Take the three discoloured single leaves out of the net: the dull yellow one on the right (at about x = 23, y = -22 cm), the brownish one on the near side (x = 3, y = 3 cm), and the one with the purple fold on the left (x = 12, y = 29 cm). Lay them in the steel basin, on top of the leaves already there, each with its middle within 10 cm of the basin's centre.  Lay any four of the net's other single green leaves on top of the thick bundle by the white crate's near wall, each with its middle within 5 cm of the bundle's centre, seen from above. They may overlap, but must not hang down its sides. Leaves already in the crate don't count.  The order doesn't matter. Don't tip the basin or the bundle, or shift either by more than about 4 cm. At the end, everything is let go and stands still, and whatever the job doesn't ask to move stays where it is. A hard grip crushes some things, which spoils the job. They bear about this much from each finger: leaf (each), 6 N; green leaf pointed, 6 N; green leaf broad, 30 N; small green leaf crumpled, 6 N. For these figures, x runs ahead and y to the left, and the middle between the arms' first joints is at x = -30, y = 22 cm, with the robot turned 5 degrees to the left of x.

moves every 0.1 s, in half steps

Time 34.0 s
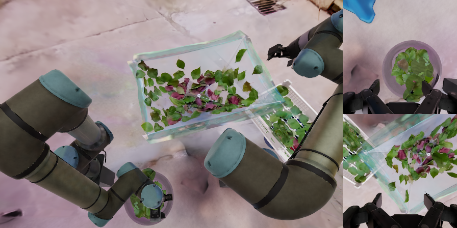C562 R615653398498592538404487526087 L483749263500600500400500493085

R498598561482542519500
R490600556484540517500
R485594552485538512500
R482582542488534509500
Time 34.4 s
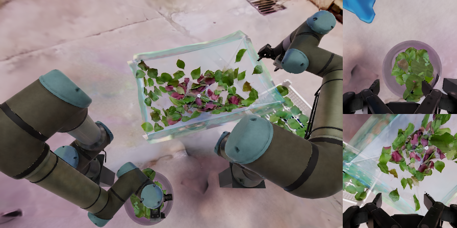C562 R614670408497595530416482550087 L483749263500600500400500493085

R486566531489526507500
R490542517493516504500
R496520507496508501500
R499504502
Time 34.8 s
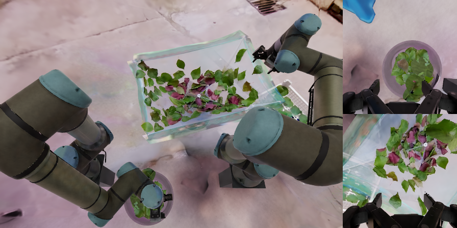C562 R612677411498597526421482559087 L483749263500600500400500493085

hold
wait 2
R499504502
R500512508500506500500
R503524518498514501500
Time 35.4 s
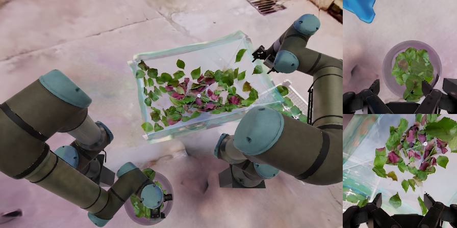C562 R612678411498596526422482560087 L483749263500600500400500493085

R505536528496524501500
R506548536496530501500
R505556542496536501500
R504564545496540501500
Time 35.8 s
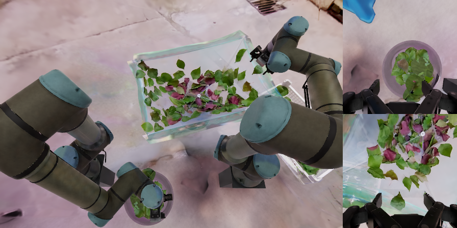C562 R613687418503597524436483575087 L483749263500600500400500493085

R500572548496544501500
R497576551498548499500
R495580549499548498500
R492582546501548498500
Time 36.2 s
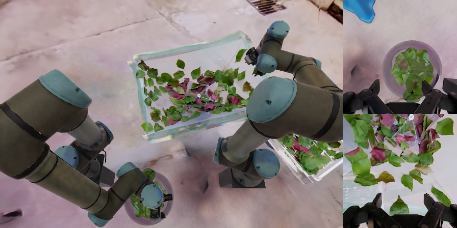C562 R612700427510597521460485591087 L483749263500600500400500493085

R489580542504546499500
R485580537504544499500
R486572531504540499500
R486566525503536497500
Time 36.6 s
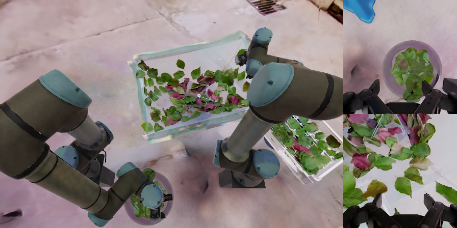C562 R610714434517597520486482597087 L483749263500600500400500493085

R486554518503530497500
R489542513503522497500
R492526508502512499500
R497514503
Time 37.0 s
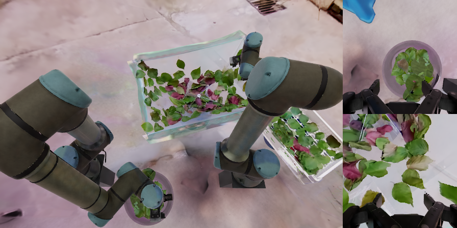C562 R608721436520596519498481598087 L483749263500600500400500493085

R498504501
hold
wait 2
R503516505
R509544510
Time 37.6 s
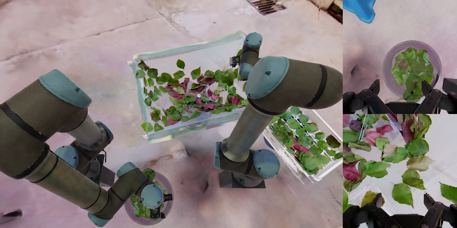C562 R609722436520596519498481598087 L483749263500600500400500493085

R512556513
R508538506
R502514501
hold
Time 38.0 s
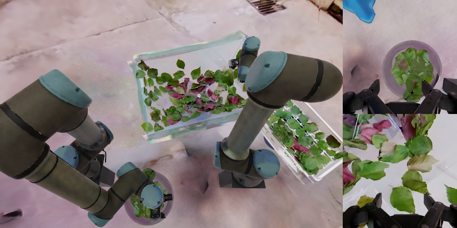C562 R610728438520596519498481598087 L483749263500600500400500493085

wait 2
R499502498500500500493
R500502500500500500493
R500500500
hold
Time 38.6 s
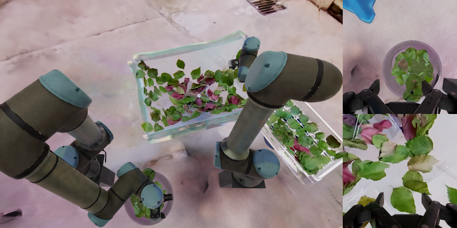C562 R610728438520596519498481598080 L483749263500600500400500493085

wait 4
R500500500500500500493
R500500500500500500493
hold
hold
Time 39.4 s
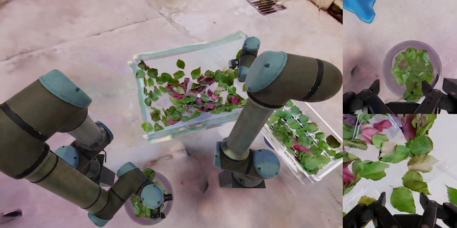C562 R610728438520596519498481598073 L483749263500600500400500493085

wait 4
R500500500500500500493
R500500500500500500493
hold
hold
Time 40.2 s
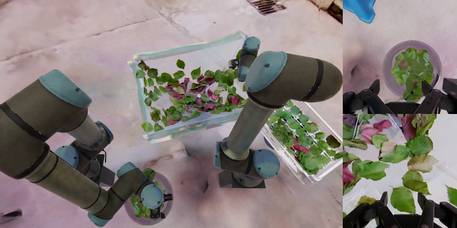C562 R610728438520596519498481598066 L483749263500600500400500493085

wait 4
R500500500500500500493
R500500500500500500493
hold
hold
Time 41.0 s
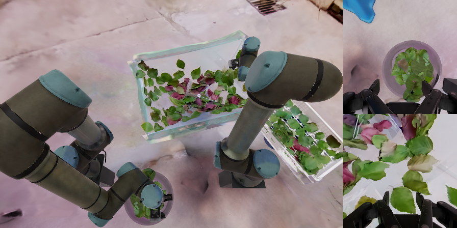C562 R610728438520596519498481598059 L483749263500600500400500493085

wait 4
R500500500500500500492
R500500500500500500492
hold
hold
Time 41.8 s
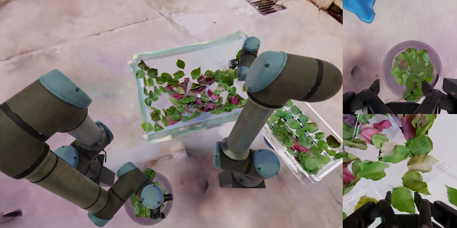C562 R610728438520596519498481598051 L483749263500600500400500493085

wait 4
R500496500
R500492500
R498488501
R499492502
R499496502
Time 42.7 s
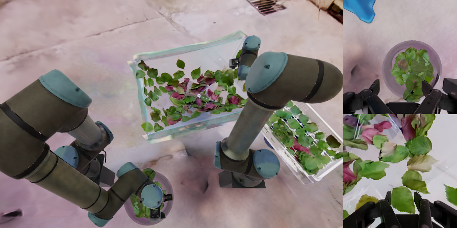C562 R609727438520596519498481598051 L483749263500600500400500493085

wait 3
R500502500
R502508499
R502512499
R502510499
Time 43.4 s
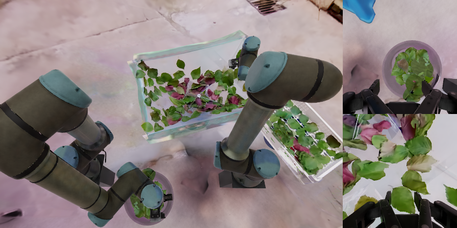C562 R609728438520596519498481598051 L483749263500600500400500493085

R502506499
hold
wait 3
R501502498500500500506
R499500498500500500506
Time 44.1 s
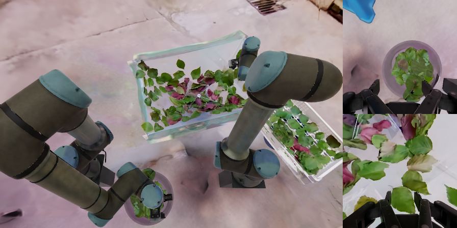C562 R610728438520596519498481598054 L483749263500600500400500493085

hold
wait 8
R501500502
hold
hold
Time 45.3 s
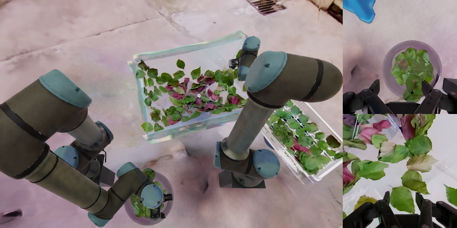C562 R610728438520596519498481598057 L483749263500600500400500493085

hold
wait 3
R500502500500500500506
R500500500500500500506
hold
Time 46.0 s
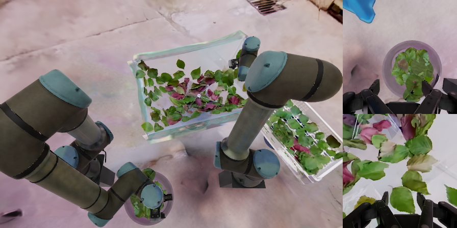C562 R610728438520596519498481598063 L483749263500600500400500493085

hold
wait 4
R500500500500500500493
R500500500500500500493
R500500500500500500493
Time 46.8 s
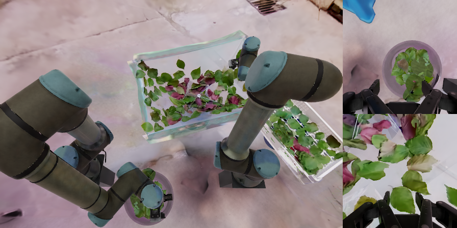C562 R610728438520596519498481598056 L483749263500600500400500493085

hold
hold
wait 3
R500500500500500500506
R500500500500500500506
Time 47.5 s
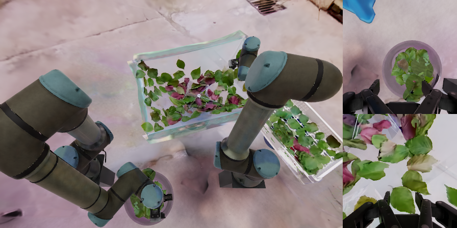C562 R610728438520596519498481598056 L483749263500600500400500493085

hold
hold
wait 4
R500500500500500500495
R500500500500500500495
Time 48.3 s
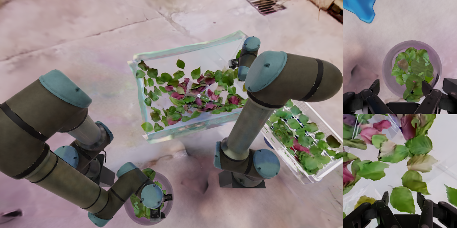C562 R610728438520596519498481598060 L483749263500600500400500493085

hold
hold
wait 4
R500500500500500500494
R500500500500500500494
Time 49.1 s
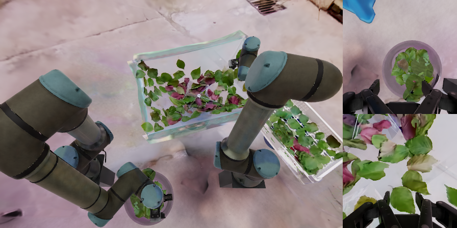C562 R610728438520596519498481598057 L483749263500600500400500493085

hold
hold
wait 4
R504484501
R509456502
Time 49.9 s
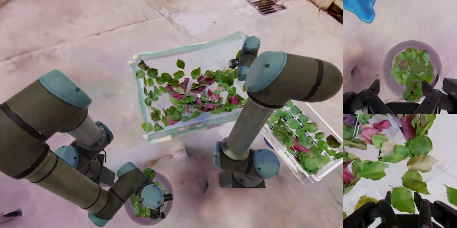C562 R610727438520596519498481598051 L483749263500600500400500493085

R511442503
R507460504
R504486501
hold
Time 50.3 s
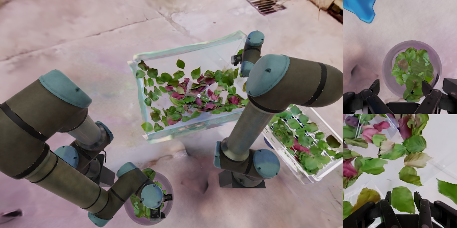C562 R611721438520596519498481598051 L483749263500600500400500493085

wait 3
R487460522507492502500
R455356570524474506500
R410216613544448511500
R427270584535458507500
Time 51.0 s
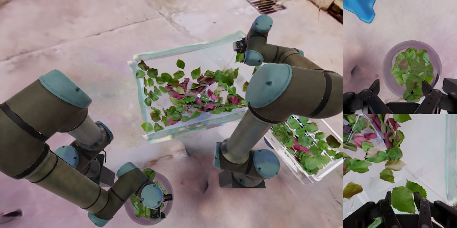C562 R602691451511592538481465592051 L483749263500600500400500493085

R410228557541452506500
R402226527542454501500
R413250522537458500500
R446356498520476499500
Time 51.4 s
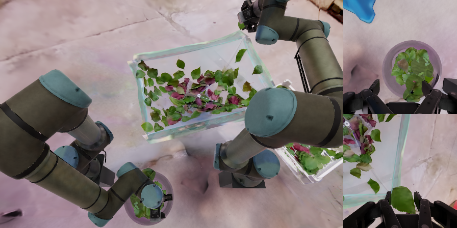C562 R587649456498581558461446574051 L483749263500600500400500493085

R481454497506492500500
R485460498506494500500
hold
hold
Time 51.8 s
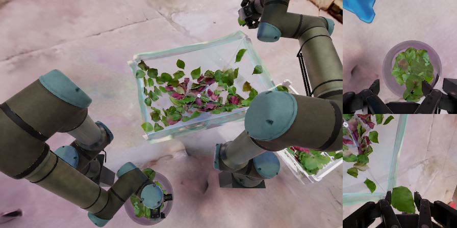C562 R585643456496580560458444571051 L483749263500600500400500493085

hold
R515510500498500499500
R559534495495504495500
R622572484487508491500
R683610465480514487500
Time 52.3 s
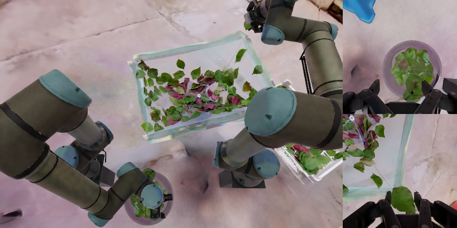C562 R599651454500582557459448575051 L483749263500600500400500493085

R728636438471514485500
R755656402465516485500
R672606424475510490500
R670612400474512495500
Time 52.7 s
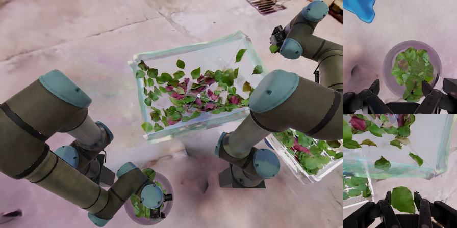C562 R635673441511590542462465586051 L483749263500600500400500493085

R681628364470512498500
R663616375473510499500
R640610359473508501500
R630618330471508506500
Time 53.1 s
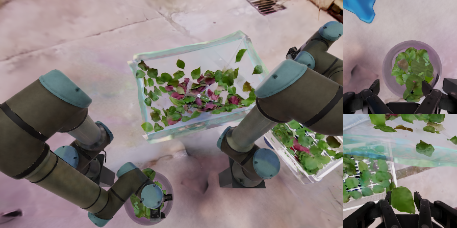C562 R664694416514596524467481592051 L483749263500600500400500493085

R615604345474508505500
R587594346478506510500
R570594338478506512500
R578618288474510517500
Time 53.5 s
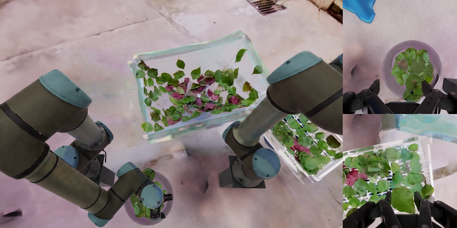C562 R682713385508599508472494596051 L483749263500600500400500493085

R543594323479506516500
R522568366487504514500
R509542417492502510500
R503520464497502505500
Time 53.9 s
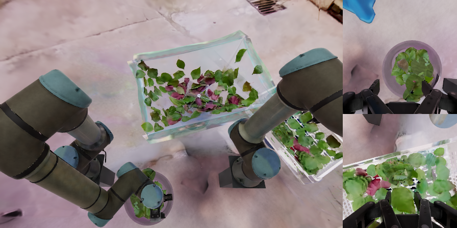C562 R686724363501600501475500597051 L483749263500600500400500493085

R502506491
hold
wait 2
R500516500498500507500
R495556505492500525500
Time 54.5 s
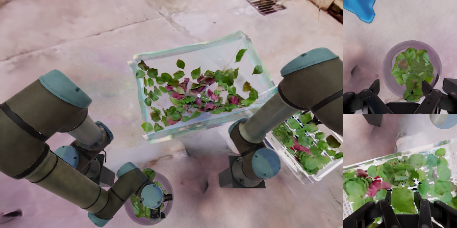C562 R686726362498600499475500597051 L483749263500600500400500493085

R489608511488500547500
R477648515484500562500
R464660512485500566500
R456644506485500560500
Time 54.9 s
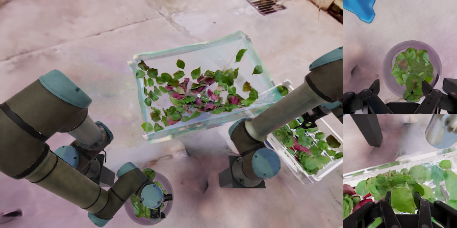C562 R682751364462592490476500597051 L483749263500600500400500493085

R464600504491500542500
R482548501495500520500
R494512502
hold
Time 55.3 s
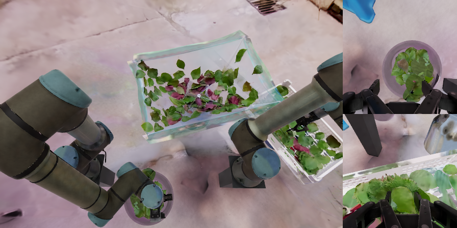C562 R678760364450586488476500597051 L483749263500600500400500493085

hold
hold
R500500500500500500522
R500500500500500500522
R500500500500500500522
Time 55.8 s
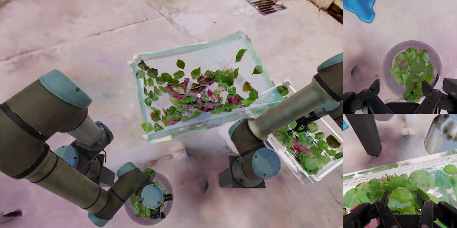C562 R678760364450586488476500597063 L483749263500600500400500493085

R500500500500500500510
hold
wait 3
R504490515500496494500
R513460555504484476500
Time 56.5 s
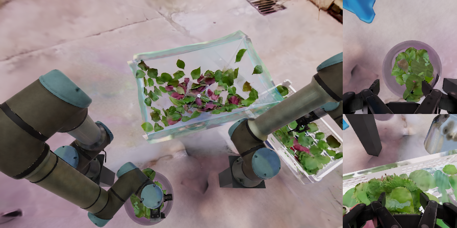C562 R678760364450586488475500597073 L483749263500600500400500493085

R521414615512470453500
R513360672521458432500
R488310715531452421500
R480362648523468446500
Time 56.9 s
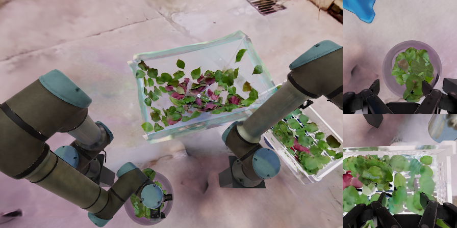C562 R679734396493600493451503587073 L483749263500600500400500493085

R451340650530468449500
R421314654537468446500
R425330636533470454500
R417344605531476463500
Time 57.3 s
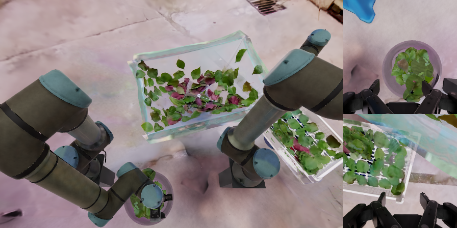C562 R668706420521597513437503578073 L483749263500600500400500493085

R416360581529480469500
R408352583531480469500
R457432532515492488500
R489484507
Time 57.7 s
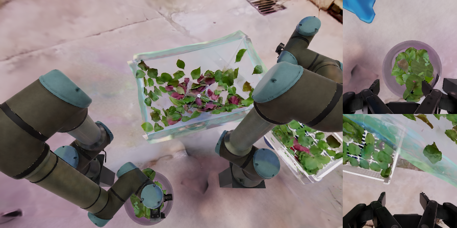C562 R656686431532590530430501571073 L483749263500600500400500493085

hold
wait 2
R493500506499498498500
R469504523502492493500
R431508550505484486500
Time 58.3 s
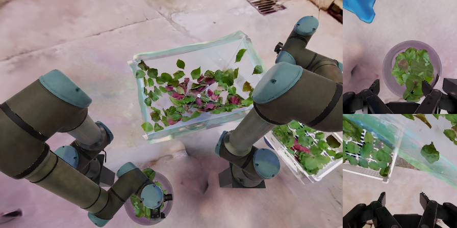C562 R653686433534589532428502570073 L483749263500600500400500493085

R389514571507478479500
R349514584510472475500
R311514584515468471500
R278510576519464470500
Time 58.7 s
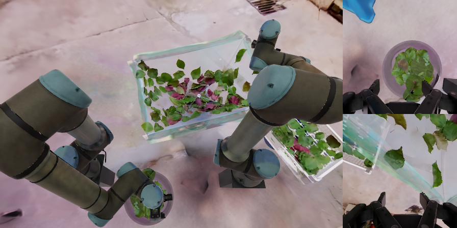C562 R630688446540581542419509559073 L483749263500600500400500493085

R250508557523464471500
R235504532528464474500
R232502504532464479500
R241500477531466483500
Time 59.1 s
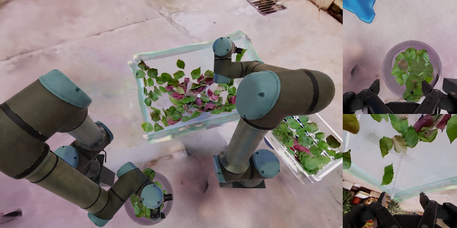C562 R578688453539563567409515539073 L483749263500600500400500493085

R258498454530470488500
R288498437527474493500
R327498433524478496500
R372498441518482497500
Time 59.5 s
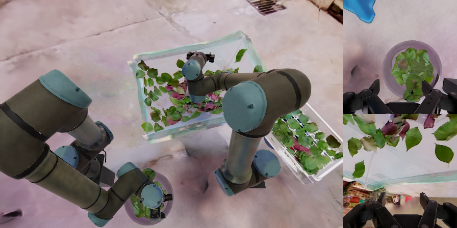C562 R542687442530549582405514527073 L483749263500600500400500493085

R421500459510490499500
R466502480
R490504494
hold
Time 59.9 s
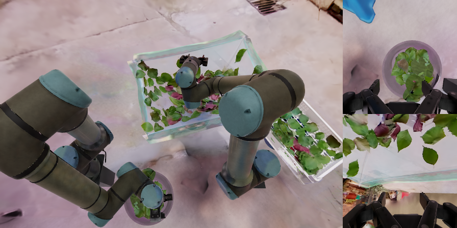C562 R535687439527546584404513524073 L483749263500600500400500493085

hold
hold
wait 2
R490516511502498501500
R465556532505494511500
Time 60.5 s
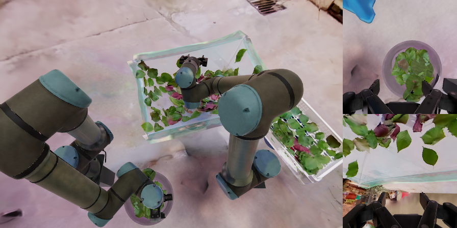C562 R534687439527546584404513524073 L483749263500600500400500493085

R435610557510488520500
R414654567512484528500
R416672558514484529500
R431658537511486526500
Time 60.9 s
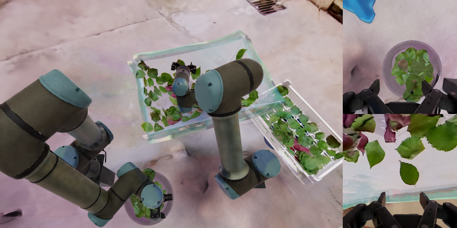C562 R519715450511542590401495515073 L483749263500600500400500493085

R457612518509490518500
R481552505504494507500
R494514502
hold
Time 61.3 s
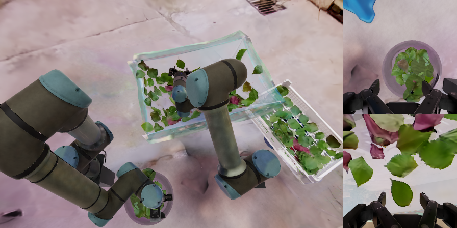C562 R516725451506540591401489511073 L483749263500600500400500493085

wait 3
R503508518
R505524548
R508532560
R505522540
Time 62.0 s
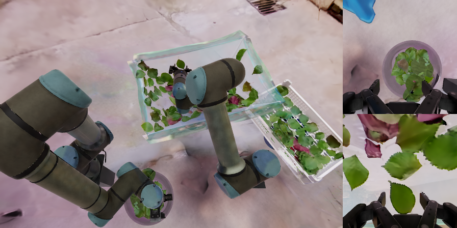C562 R516728458506540591401489511073 L483749263500600500400500493085

R503508512
hold
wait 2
R500500500500500500493
R500500500500500500493
